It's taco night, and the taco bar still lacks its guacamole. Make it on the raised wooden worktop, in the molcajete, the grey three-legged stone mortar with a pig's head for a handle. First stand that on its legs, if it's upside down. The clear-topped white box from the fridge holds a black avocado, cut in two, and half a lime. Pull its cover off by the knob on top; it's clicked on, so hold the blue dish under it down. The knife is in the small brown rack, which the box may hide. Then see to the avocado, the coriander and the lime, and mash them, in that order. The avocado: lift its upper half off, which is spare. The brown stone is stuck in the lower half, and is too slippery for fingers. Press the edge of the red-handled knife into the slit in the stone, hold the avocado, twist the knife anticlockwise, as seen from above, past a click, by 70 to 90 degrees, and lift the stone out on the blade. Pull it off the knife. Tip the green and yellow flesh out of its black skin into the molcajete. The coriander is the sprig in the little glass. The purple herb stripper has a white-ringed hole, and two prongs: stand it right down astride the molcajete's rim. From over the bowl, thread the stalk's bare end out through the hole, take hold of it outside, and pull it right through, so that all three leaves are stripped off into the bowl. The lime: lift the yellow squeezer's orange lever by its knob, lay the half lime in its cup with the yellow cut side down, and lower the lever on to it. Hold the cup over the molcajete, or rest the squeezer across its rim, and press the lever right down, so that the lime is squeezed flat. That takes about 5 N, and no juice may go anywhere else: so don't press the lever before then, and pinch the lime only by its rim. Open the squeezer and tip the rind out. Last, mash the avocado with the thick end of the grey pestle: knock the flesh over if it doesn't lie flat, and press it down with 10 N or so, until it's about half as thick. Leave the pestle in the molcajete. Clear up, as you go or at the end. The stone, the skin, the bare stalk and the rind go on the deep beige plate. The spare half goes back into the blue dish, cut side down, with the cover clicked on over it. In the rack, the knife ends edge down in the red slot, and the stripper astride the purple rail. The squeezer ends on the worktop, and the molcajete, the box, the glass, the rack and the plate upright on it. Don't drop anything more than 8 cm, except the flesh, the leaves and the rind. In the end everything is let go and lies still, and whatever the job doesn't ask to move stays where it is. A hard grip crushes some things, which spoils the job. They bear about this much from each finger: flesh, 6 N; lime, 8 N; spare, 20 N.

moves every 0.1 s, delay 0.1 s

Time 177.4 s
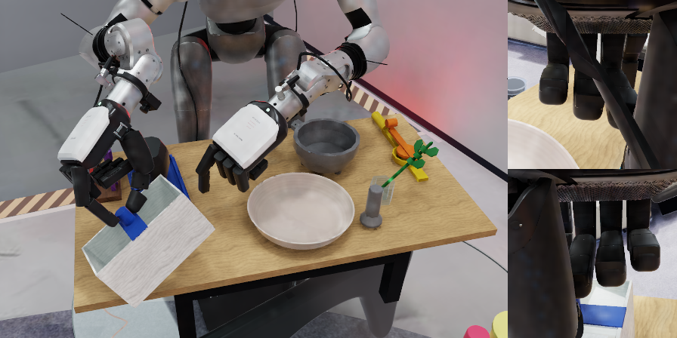C538 R452636401545578456432499427024e434604473 L491653445466582546581501558077e555610490

R487522506504503506490 L498488502500502503500
R484523508506503507490e495494503 L497487502500503503500
R481525510507503508490e493492503 L497487503501503503500
R480527512508503508490 L498488503501503504500
